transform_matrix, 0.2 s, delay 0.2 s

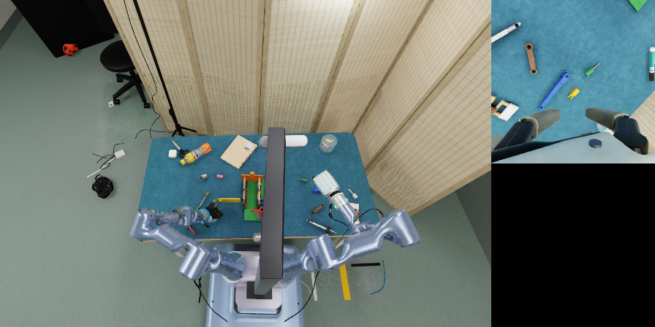R 366 -304 271, 33 -4 -94, 80 55 25, 28, tips -6 71 133, -4 123 141, -12 86 85, -30 86 81, -49 91 78. L 367 206 74, 85 -53 -4, -4 0 -100, 15, tips -8 76 133, -6 116 140, 5 86 85, 23 87 81, 41 93 78. Camera -154 43 1403, 49 1 -87, -1 -100 -1
right matrix: -0.507 0.797 0.329 0.366 0.835 0.549 -0.043 -0.304 -0.214 0.253 -0.944 0.271; gripper: 0.028; thumb: -0.006 0.071 0.133; index: -0.004 0.123 0.141; middle: -0.012 0.086 0.085; ring: -0.030 0.086 0.081; little: -0.049 0.091 0.078
left matrix: -0.526 -0.042 0.850 0.367 -0.850 0.004 -0.526 0.206 0.019 -0.999 -0.038 0.074; gripper: 0.015; thumb: -0.008 0.076 0.133; index: -0.006 0.116 0.140; middle: 0.005 0.086 0.085; ring: 0.023 0.087 0.081; little: 0.041 0.093 0.078

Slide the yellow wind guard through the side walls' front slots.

right matrix: -0.507 0.796 0.330 0.366 0.835 0.549 -0.042 -0.304 -0.215 0.254 -0.943 0.271; gripper: 0.033; index: -0.004 0.122 0.140
left matrix: -0.540 -0.016 0.842 0.365 -0.842 0.018 -0.540 0.203 -0.007 -1.000 -0.024 0.060; gripper: 0.000; thumb: -0.008 0.075 0.133
